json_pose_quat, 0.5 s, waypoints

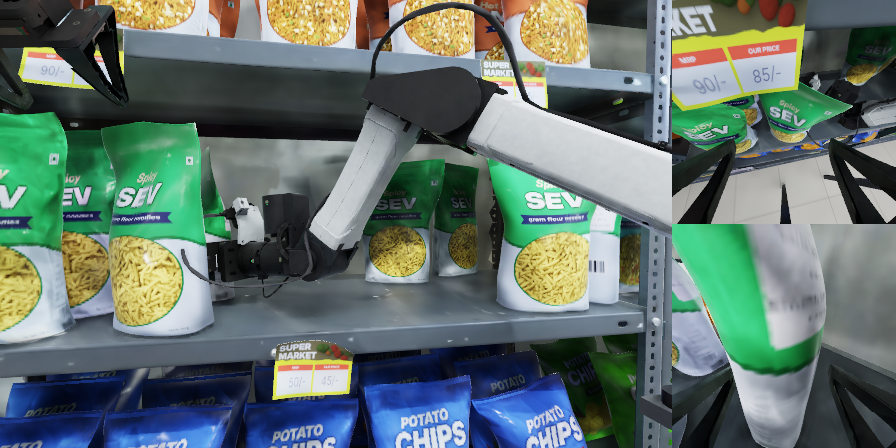R 461 190 73, 69 72 -8, 73 -69 1, 98. L 199 277 277, 83 -15 -54, -18 -98 0, 97. Camera -150 64 156, 99 -16 -3, -16 -99 0
{"right": {"position": [0.461, 0.190, 0.073], "rotation": [0.265, -0.676, -0.293, -0.623], "gripper": 0.098}, "left": {"position": [0.199, 0.277, 0.277], "rotation": [0.043, 0.874, -0.078, 0.477], "gripper": 0.097}}

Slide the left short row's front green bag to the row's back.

{"right": {"position": [0.445, 0.109, 0.106], "rotation": [0.186, -0.677, -0.188, -0.687]}, "left": {"position": [0.198, 0.277, 0.277], "gripper": 0.098}}
